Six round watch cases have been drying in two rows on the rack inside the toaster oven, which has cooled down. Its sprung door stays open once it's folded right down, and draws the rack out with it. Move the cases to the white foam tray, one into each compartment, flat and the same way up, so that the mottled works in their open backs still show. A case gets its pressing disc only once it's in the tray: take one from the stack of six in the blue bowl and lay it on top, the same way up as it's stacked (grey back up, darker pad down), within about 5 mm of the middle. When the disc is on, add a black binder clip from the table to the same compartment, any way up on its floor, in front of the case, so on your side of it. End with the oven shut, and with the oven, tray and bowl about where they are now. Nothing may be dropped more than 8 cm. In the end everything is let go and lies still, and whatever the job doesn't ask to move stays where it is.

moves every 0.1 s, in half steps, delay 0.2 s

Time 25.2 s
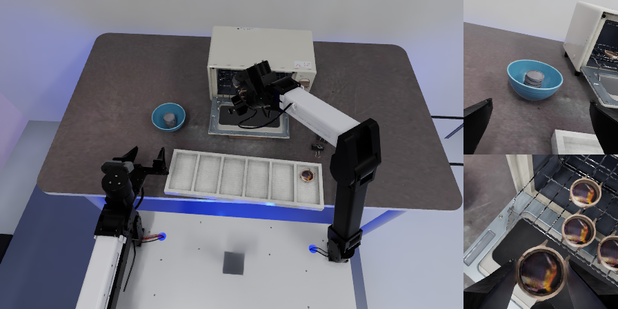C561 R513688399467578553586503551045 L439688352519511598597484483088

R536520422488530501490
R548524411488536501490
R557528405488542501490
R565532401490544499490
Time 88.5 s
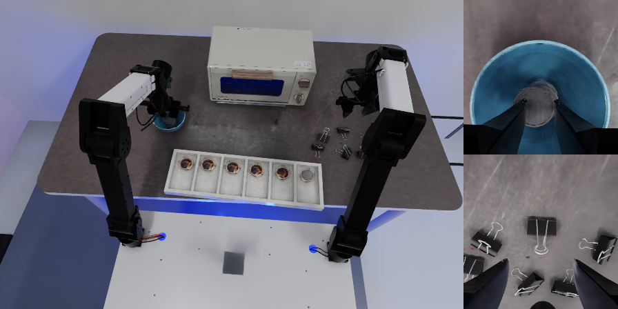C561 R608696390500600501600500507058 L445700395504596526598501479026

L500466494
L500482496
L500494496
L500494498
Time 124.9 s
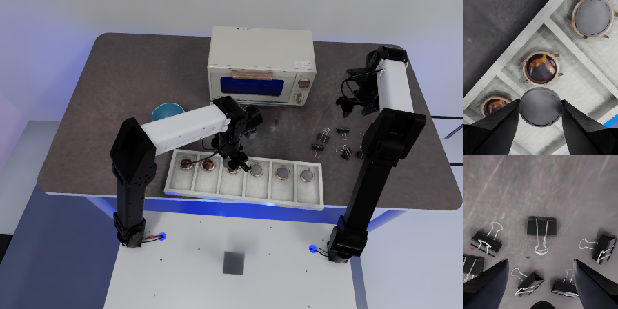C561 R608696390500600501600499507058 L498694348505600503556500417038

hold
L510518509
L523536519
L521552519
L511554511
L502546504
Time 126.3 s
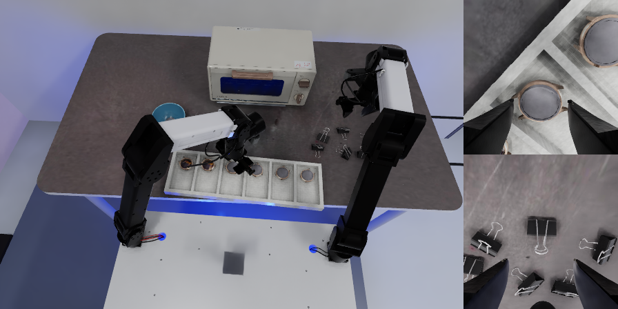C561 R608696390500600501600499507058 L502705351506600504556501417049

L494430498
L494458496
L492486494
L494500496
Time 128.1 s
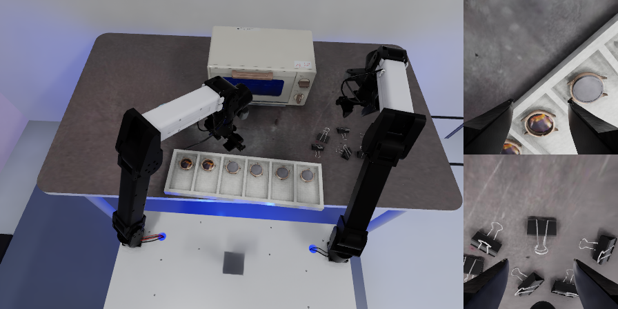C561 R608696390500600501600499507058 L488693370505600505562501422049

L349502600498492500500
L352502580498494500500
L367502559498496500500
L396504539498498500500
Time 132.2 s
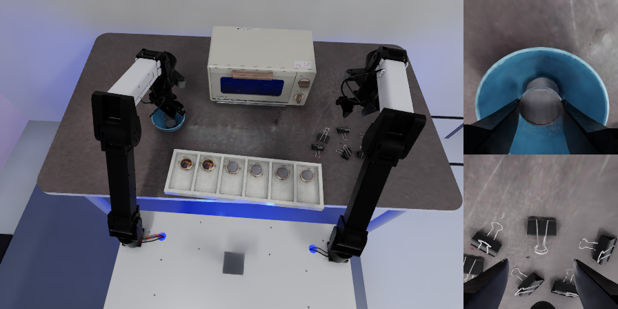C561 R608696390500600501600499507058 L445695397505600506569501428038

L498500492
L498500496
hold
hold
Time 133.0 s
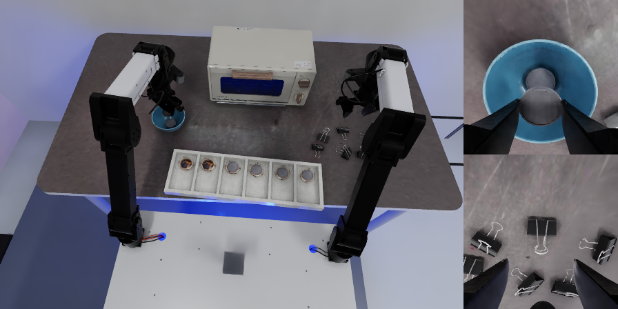C561 R608696390500600501600499507058 L445693396504600504570500428038

L613490406
L618494380
L603500365504496498490
L583506360504494498490
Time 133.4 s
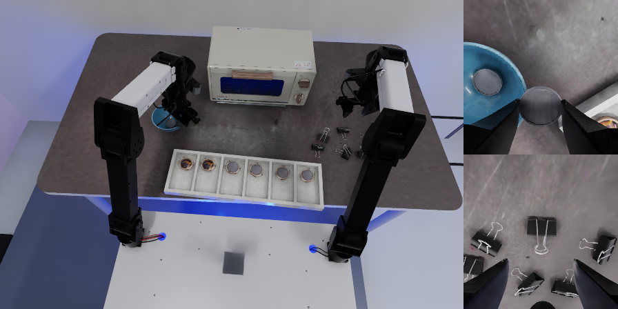C561 R608696390500600501600499507058 L464692378504600503568500426038

L562508373504494498490
L539510400502494498490
L521508439502494498490
L507502478504494500490
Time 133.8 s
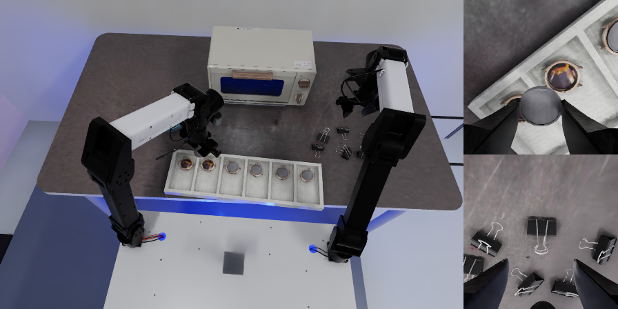C561 R608696390500600501600499507058 L476694352504600503568499427038

hold
hold
hold
hold
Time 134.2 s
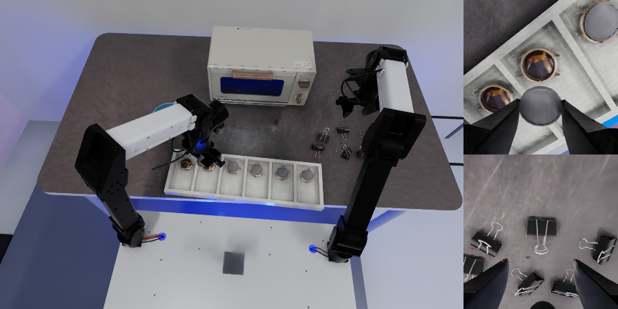C561 R608696390500600501600499507058 L477694349505600503570499428038

hold
hold
hold
hold
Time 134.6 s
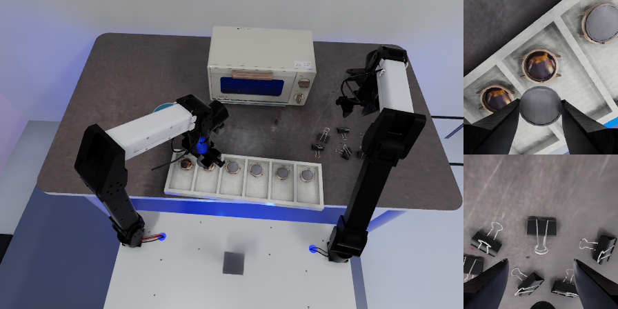C561 R608696390500600501600499507058 L477694349504600505570500428038

L511518513
L519534525
L519548525
L513550519
L506542510
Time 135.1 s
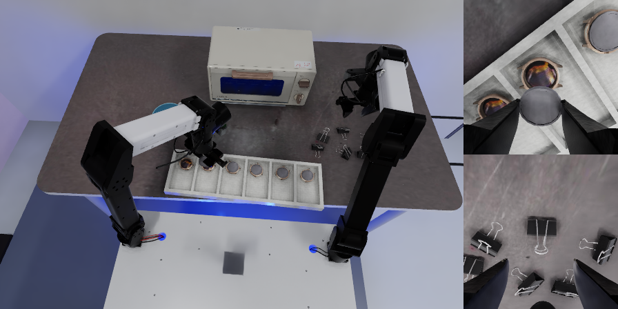C561 R608696390500600501600499507058 L480699352504600504570500428038

L502534506
L500518504
L500510502
L500502502500500500514
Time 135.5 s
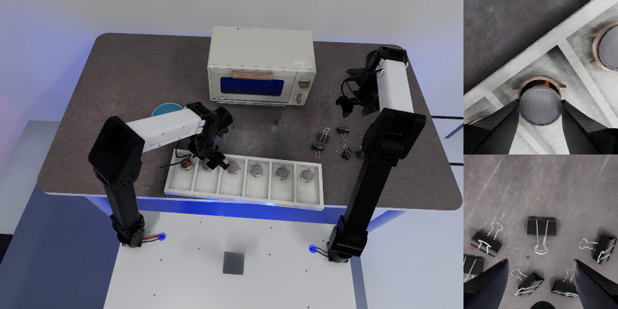C561 R608696390500600501600499507058 L480706353504600505570500428038

L498502502498500500512
L498478500498500500509
L500452500
L500432498
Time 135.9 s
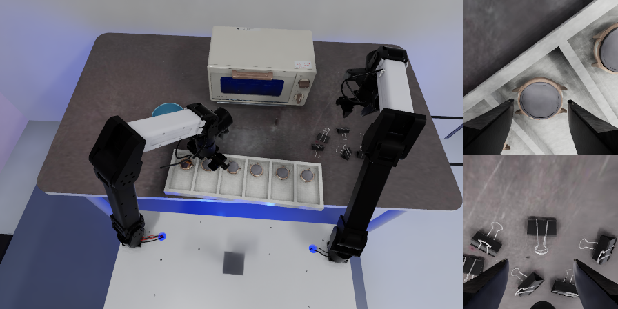C561 R608696390500600501600499507058 L480705353504600505570500429049

L498428496
L496456494
L496486494
L498500496
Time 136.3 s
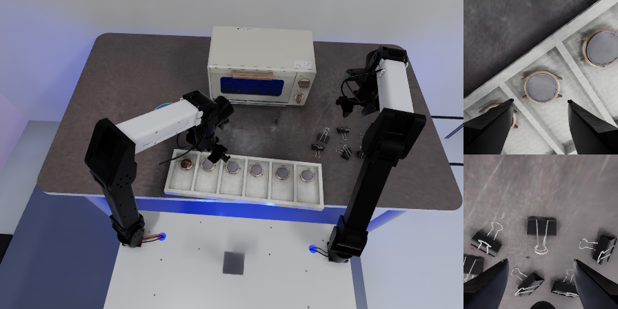C561 R608696390500600501600499507058 L481693354505600506570500429049

hold
hold
L495498512
L480496549500494500500
L457492596500488500500
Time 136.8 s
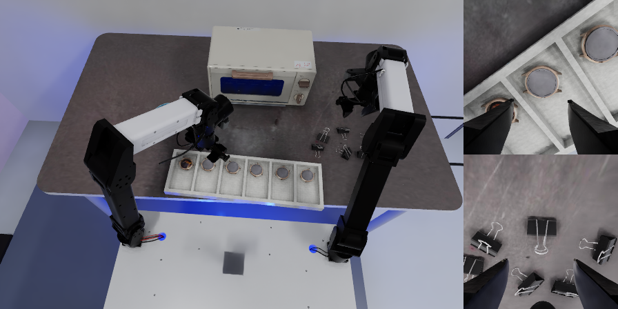C561 R608696390500600501600499507058 L480693354504600505570500429049

L427494632500482500500
L397498643500482502500
L377502636498482502500
L368506615498484502500
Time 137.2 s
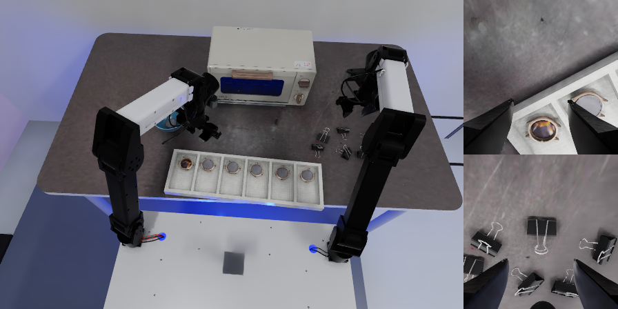C561 R608696390500600501600499507058 L468692377505600506579500439049

L382508584498488500500
L420508548498494500500
L469504518
hold
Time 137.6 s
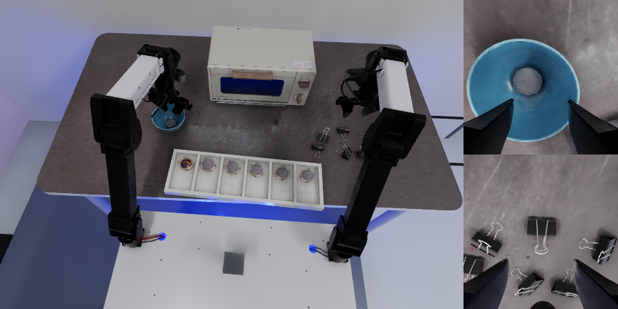C561 R608696390500600501600499507058 L445693396503600507585501448049

L504502498
hold
hold
hold
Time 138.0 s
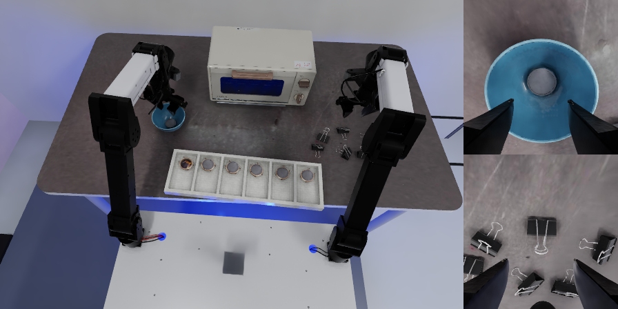C561 R608696390500600501600499507058 L445693396503600506585501447049

L502528500
L500548500
L500540502
L500532506
L500530506
L500530504
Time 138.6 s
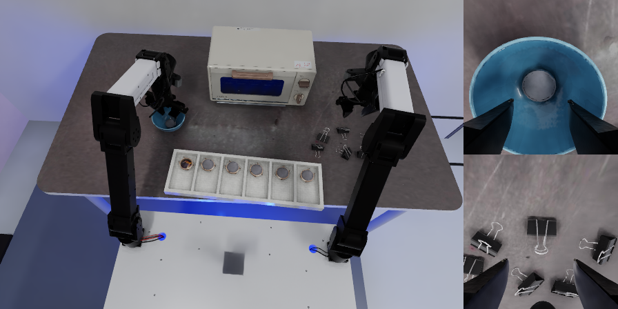C561 R608696390500600501600499507058 L445701395503600505585500447049

L500526504
L500520504
L500518504
L500516502
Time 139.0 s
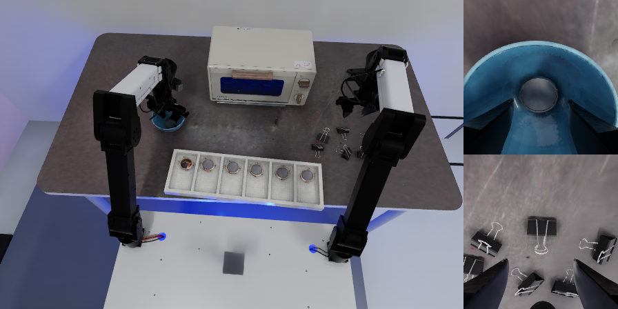C561 R608696390500600501600499507058 L445706395503600505585500447049

L500516502
L500516502
L500514502
L500508502
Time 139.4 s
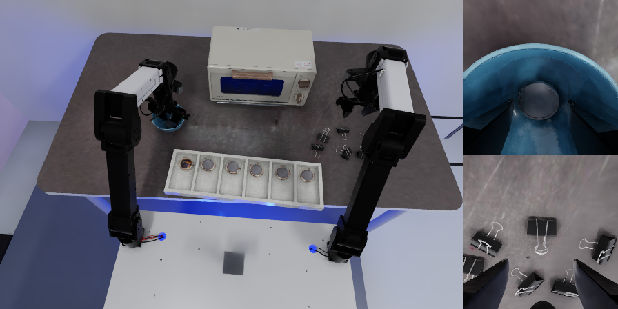C561 R608696390500600501600499507058 L445708395503600505585500447049

hold
hold
hold
L500502500500500500476
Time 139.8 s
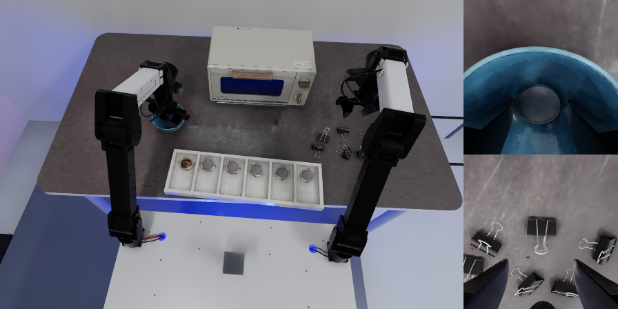C561 R608696390500600501600499507058 L445709395503600506585500447049

L500502500500500500476
L500500500500500500487
L500498500500500500488
L500498500500500500488
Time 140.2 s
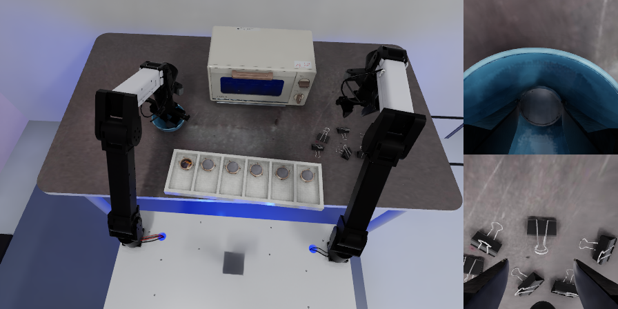C561 R608696390500600501600499507058 L445709396503600506585500447038

L500498500500500500488
L500478502
L500458502
L500444500
L500438496
L500436496
L498438494
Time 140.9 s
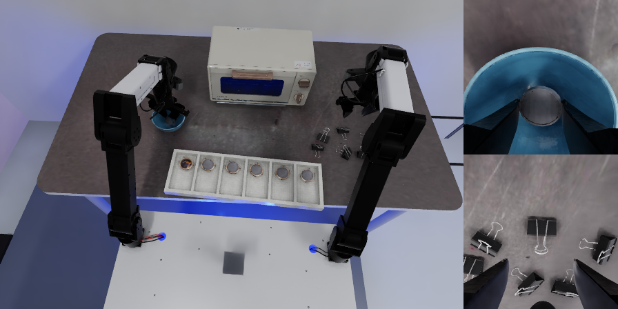C561 R608696390500600501600499507058 L445701396503600506585501447038

L498460494
L498480494
L500494496
L500494500
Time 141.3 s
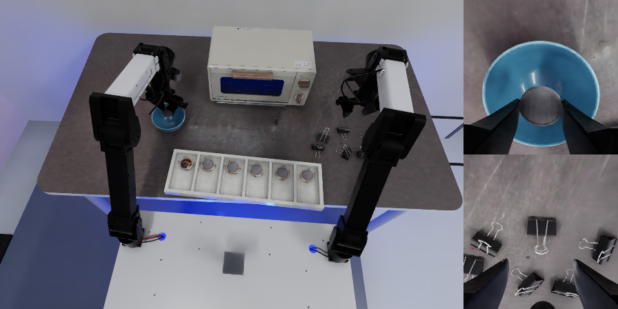C561 R608696390500600501600499507058 L445694396503600506585500447038

L500494500
L500494500
hold
hold
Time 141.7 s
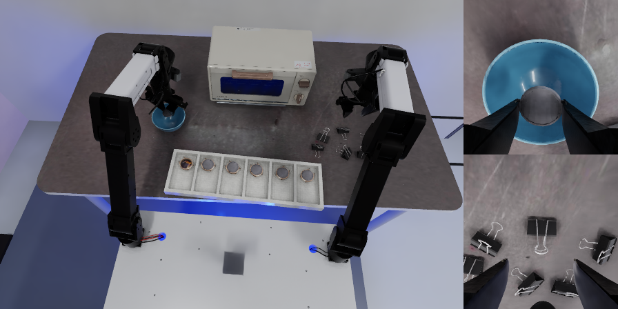C561 R608696390500600501600499507058 L445694396503600505585500447038

L504496496
L515494479
L532492456
L547490438
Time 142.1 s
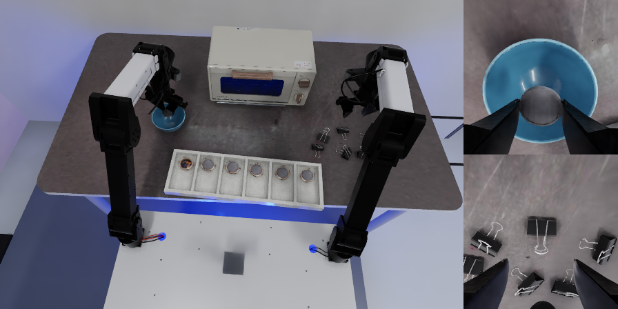C561 R608696390500600501600499507058 L445693394503600505584500446038

L552490421
L549494407
L543498398
L537504394
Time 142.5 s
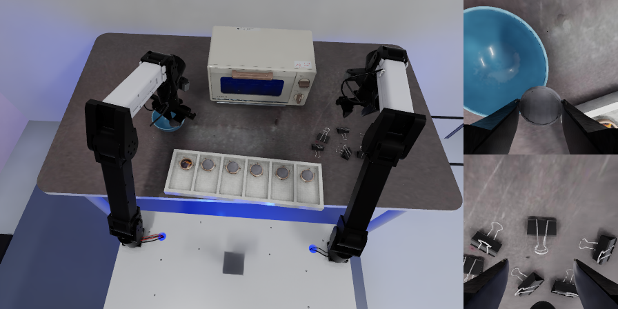C561 R608696390500600501600499507058 L455691379503600505583500445038

L527510397
L517514405
L510516421
L505516440
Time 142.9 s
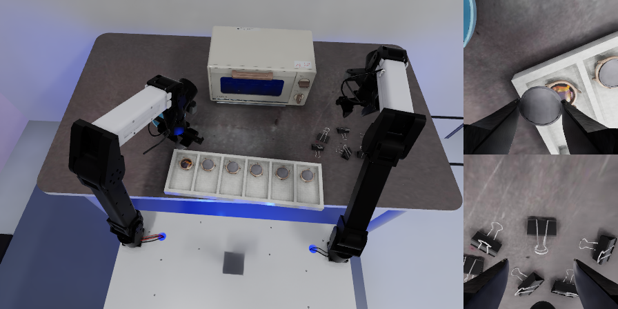C561 R608696390500600501600499507058 L460692357503600505583500445038

L502512466
L499504488
hold
hold
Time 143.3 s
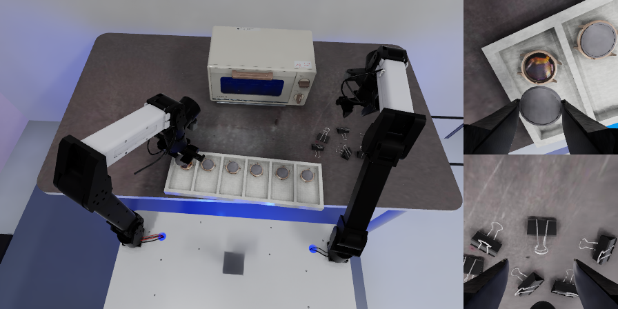C561 R608696390500600501600499507058 L461694349503600505584500446038

hold
hold
hold
hold
L505520514
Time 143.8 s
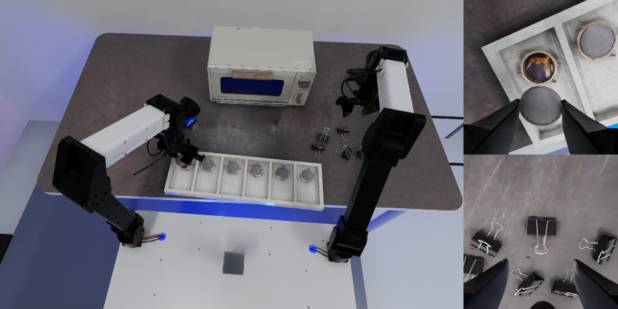C561 R608696390500600501600499507058 L461694349503600506584500446038

L509538528
L507550526
L503552516
L500542508
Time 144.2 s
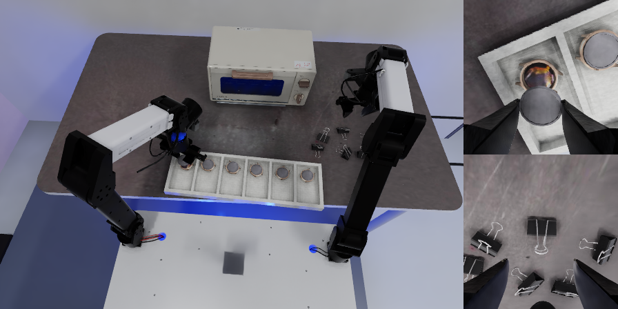C561 R608696390500600501600499507058 L462700352503600506585500447038

L500532506
L500516506
L500508504
L498502502500502500514
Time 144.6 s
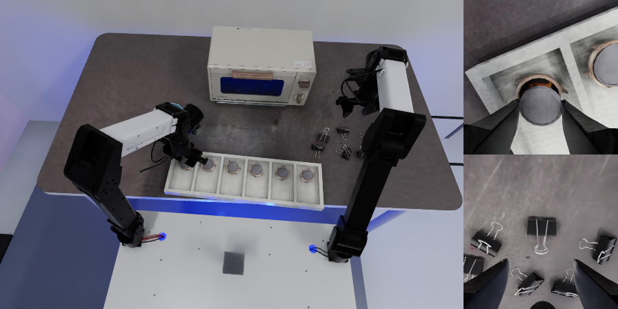C561 R608696390500600501600499507058 L462706353503600506585500447038

L498502500498502500512
L496476500500502500508
L494450500
L474442507506512494500
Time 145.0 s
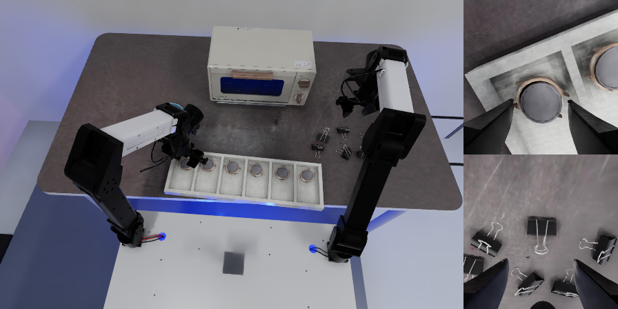C561 R608696390500600501600499507058 L462705353503600506585500447049

L453452512509522490500
L441462515513530485500
L441468515515536483500
L441470517515538481500
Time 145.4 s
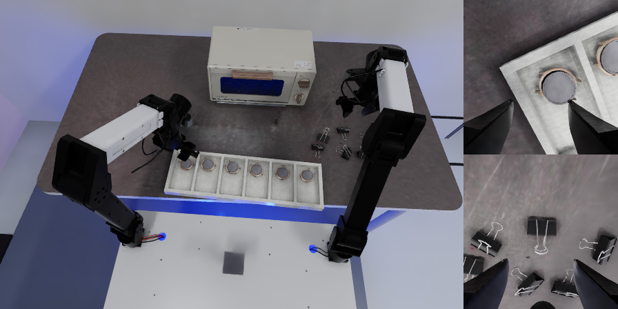C561 R608696390500600501600499507058 L454695356510599512580499440049

L443470519517538481500
L445470519519540481500
L445468517519540481500
L470478510511528487500
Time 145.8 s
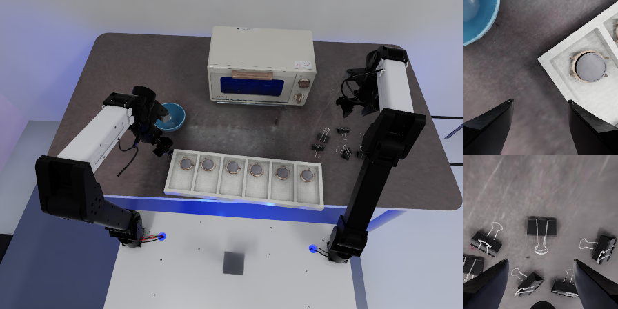C561 R608696390500600501600499507058 L441690360524595519567498425049

L476478509511526487500
L472478509509524488500
L467478512511522487500
L486486505507518490500
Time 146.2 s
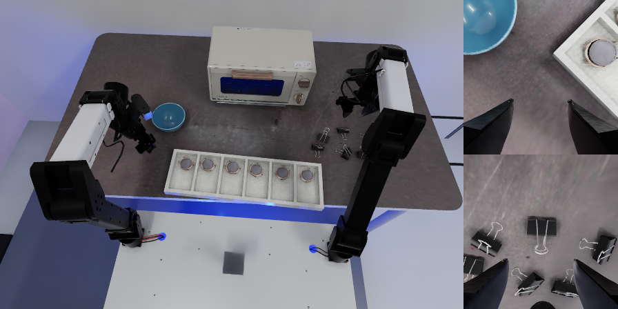C561 R608696390500600501600499507058 L432686363534591522555500416049

L490488503506516492500
L488486505506514492500
L486486505506512492500
L492488504506512492500
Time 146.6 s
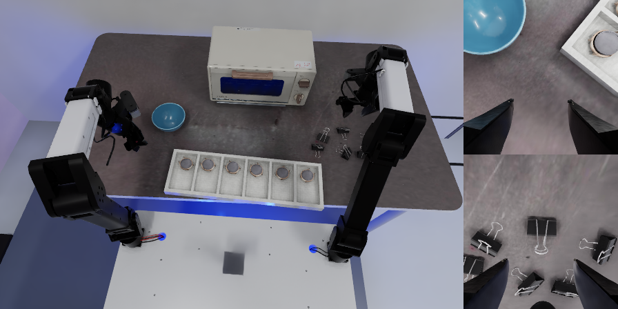C561 R608696390500600501600499507058 L428684364540589523547502412049

L494488502506510492500
L494488502504510492500
L494488502504508492500
L494490502504508492500
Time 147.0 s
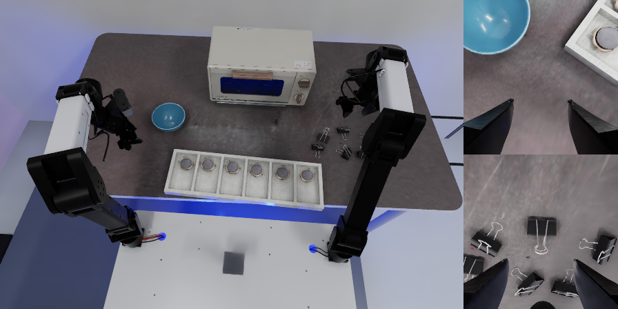C561 R608696390500600501600499507058 L425683365543587523543503410049

L498492502504506494500
L504496500502504494500
L506496500
L506496500
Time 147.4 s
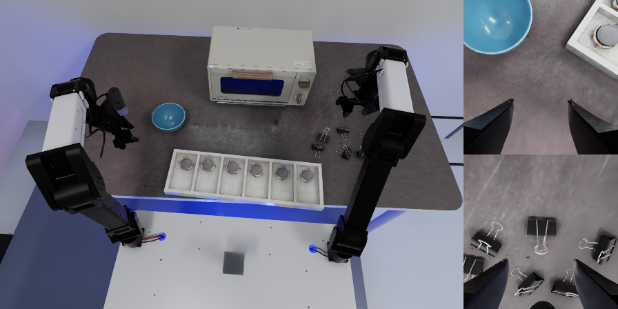C561 R608696390500600501600499507058 L423682365545586524540504409049

L506496500
L506496500
L504496500
hold
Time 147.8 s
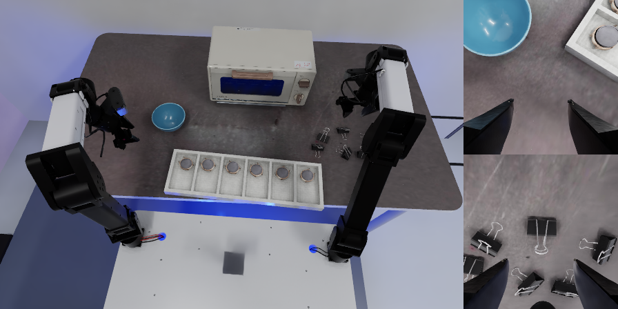C561 R608696390500600501600499507058 L423682365547585523540503408049

hold
hold
hold
R500524502
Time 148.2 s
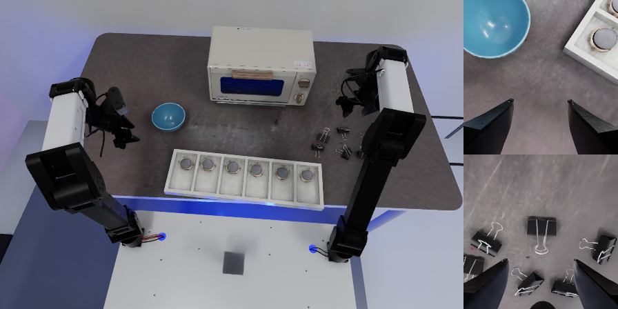C561 R608696390500600501600499507058 L424682365547585523540503408049

R500550504
R500564508
R501564512504502498500
R501560510
R503558510
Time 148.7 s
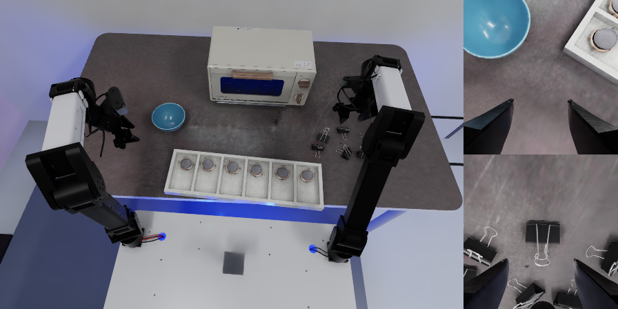C561 R607706390500600500600500507058 L424682365547585523540503408049

R502552508
R502546506
R502526506500502500472
R500512504500502500472
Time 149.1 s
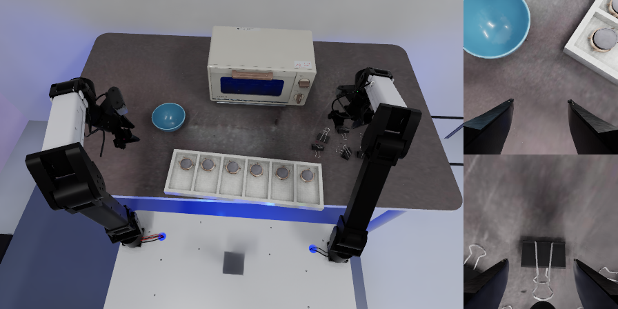C561 R607716391500600501600500506058 L424682365547585523540503408049

R500502502500502500484
R500502502500502500491
R500502502500502500491
R500502500500502500491
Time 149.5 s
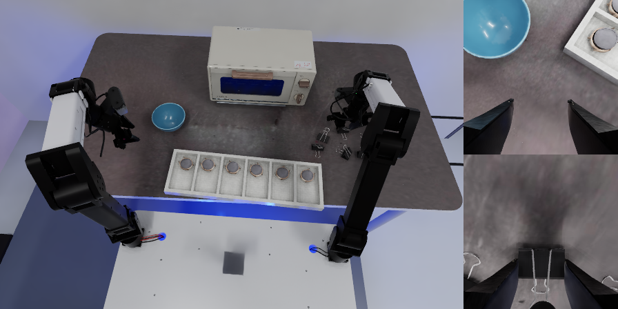C561 R607718391500600501600500506040 L424682365547585523540503408049

R500476500
R500450500
R500432498
R500428494
